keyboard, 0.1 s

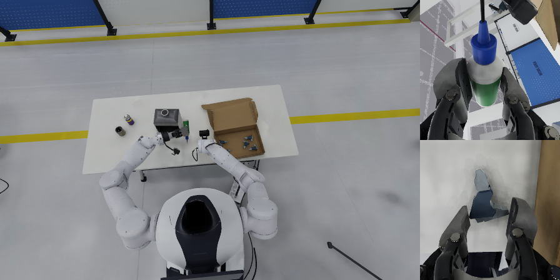R -25 1309 467, -2 96 28, 100 0 7, 48. L -150 1119 518, 94 6 33, -20 90 40, 36. Camera 1335, -1 93 38, 100 1 0

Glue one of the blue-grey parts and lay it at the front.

R> f3 x12 L> x14
